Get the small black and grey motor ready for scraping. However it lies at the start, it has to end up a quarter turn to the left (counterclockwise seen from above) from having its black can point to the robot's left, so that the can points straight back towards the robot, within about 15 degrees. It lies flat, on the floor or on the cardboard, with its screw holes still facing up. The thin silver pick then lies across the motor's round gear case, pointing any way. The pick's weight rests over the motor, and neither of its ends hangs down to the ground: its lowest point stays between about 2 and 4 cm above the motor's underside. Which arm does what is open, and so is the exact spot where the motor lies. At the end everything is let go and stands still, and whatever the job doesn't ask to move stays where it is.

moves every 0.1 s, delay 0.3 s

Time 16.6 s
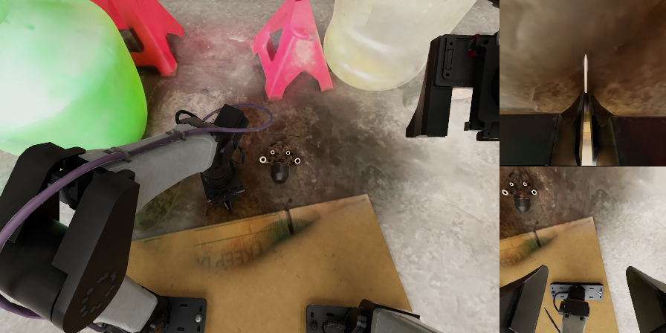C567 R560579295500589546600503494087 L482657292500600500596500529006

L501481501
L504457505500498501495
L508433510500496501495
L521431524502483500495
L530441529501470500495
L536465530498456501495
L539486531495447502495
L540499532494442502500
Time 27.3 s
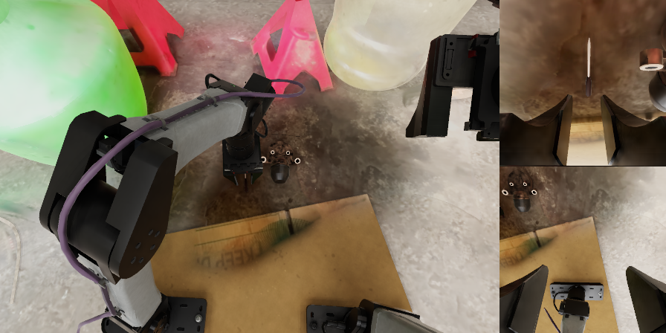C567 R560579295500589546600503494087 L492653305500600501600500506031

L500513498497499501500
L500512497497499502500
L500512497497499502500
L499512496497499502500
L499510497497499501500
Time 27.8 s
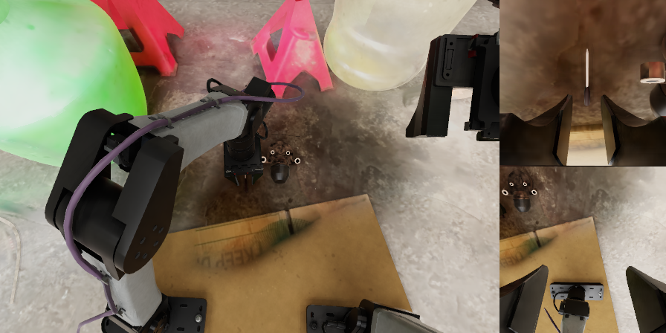C567 R560579295500589546600503494087 L492655306501600502600499506031

L500505498
L500503499499499500468
L500503499499499500468
L499503499499500501485
L498503498499500501495
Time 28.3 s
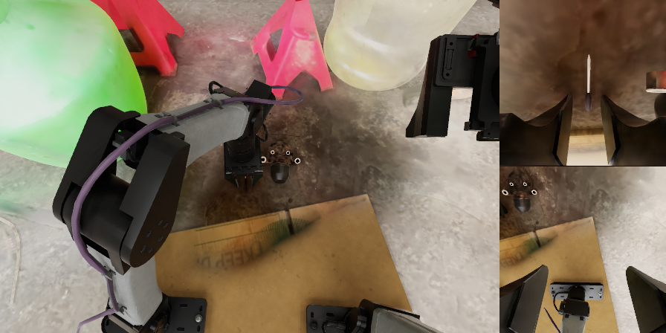C567 R560579295500589546600503494087 L492657305500600500600500506023

L498503498499500501495
L498503498499500501495
L499493499
L500483500
L502460502499498501495
L505437504499496501495
L513435511500480501495
L517441512499464501495
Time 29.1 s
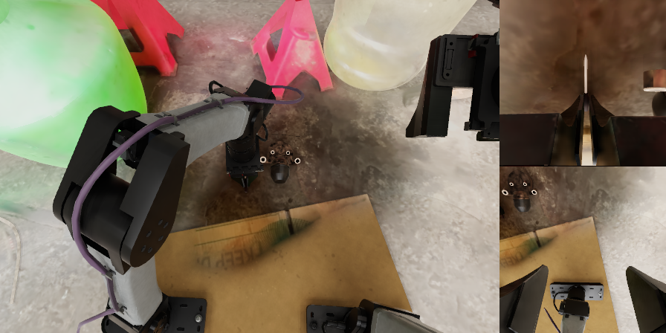C567 R560579295500589546600503494087 L492656305500600499600500506006

L521462511497448501495
L523481512495438502495
L525496513494432502495
L527500516495430502495
L529495519497430501495
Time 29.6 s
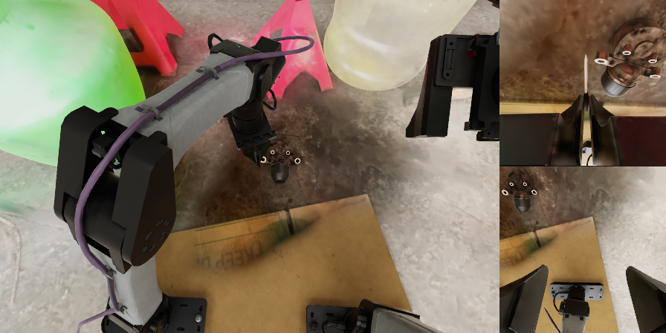C567 R560579295500589546600503494087 L500639314503600503592496539006

L529492523499430501495
L522491519499443501495
L515492513499455501495
L506492505498471501495
L501491501499483501495
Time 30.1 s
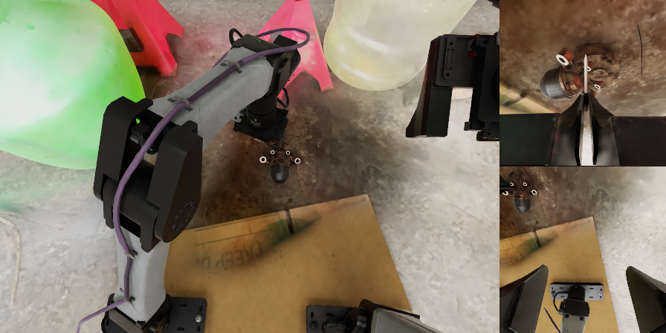C567 R560579295500589546600503494087 L511641322501600500536500593006

L499491499499491501495
L499491499499495501495
L499491498
L499491498
L500492498
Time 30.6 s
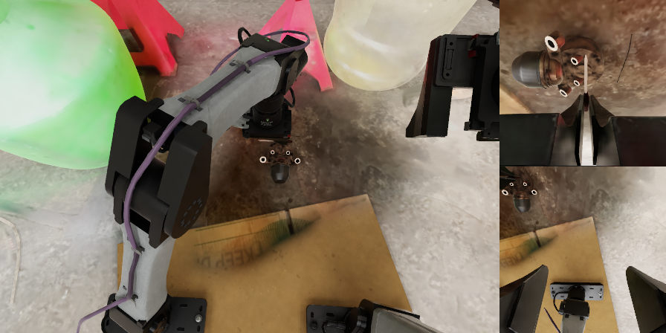C567 R560579295500589546600503494087 L513642325501600499506500600006

L499495497
L500497498
L500499499
hold
hold
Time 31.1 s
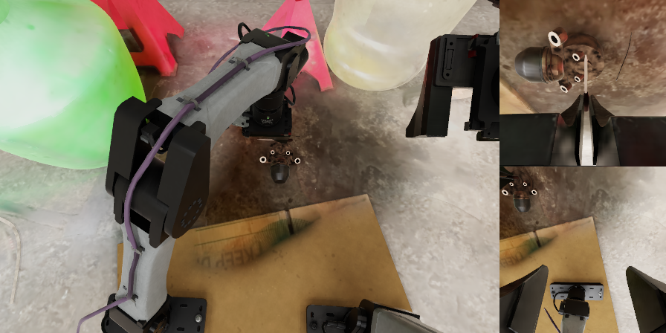C567 R560579295500589546600503494087 L513640324500600498504502600006

L501498501
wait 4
L500509501
L499520501
L499530501
L499538501
L501528504
L501520505
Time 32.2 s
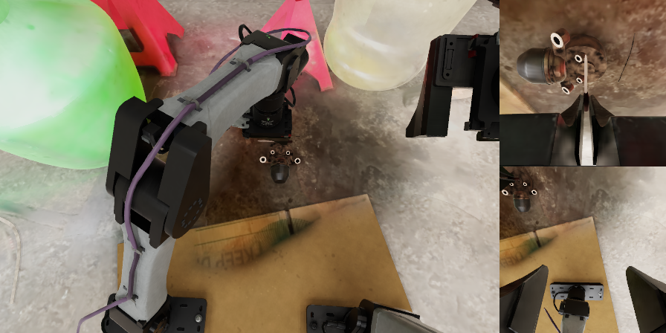C567 R560579295500589546600503494087 L513642323500600498504502600006

L501514505
L500512503
L499512501
L498512500
L498511500
